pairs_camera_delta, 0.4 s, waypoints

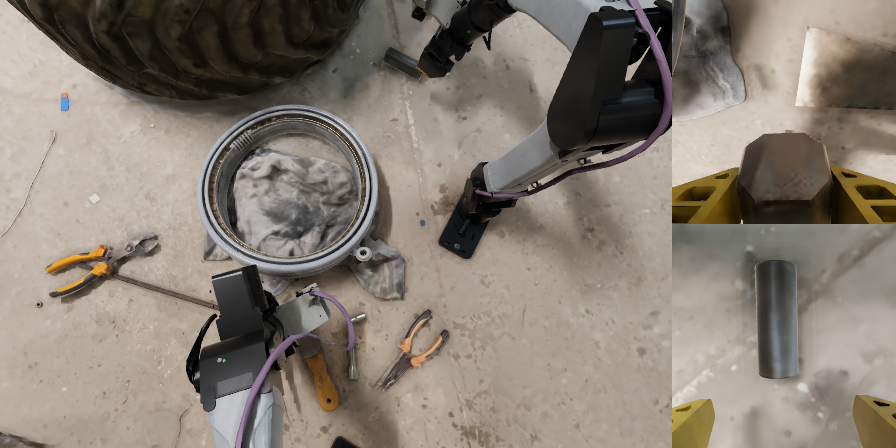R 194 -343 719, -32 -1 95, 51 -84 17, 73. L -109 168 617, -4 9 99, 48 87 -6, 41. Camera 723, 0 -20 -98

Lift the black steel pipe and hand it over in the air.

R: position x=+6 y=+0 z=+7 rotation rx=-0.4 ry=-1.7 rz=+0.1 grip=+1 | L: position x=-11 y=+27 z=+3 rotation rx=-7.9 ry=-3.7 rz=+4.6 grip=-41
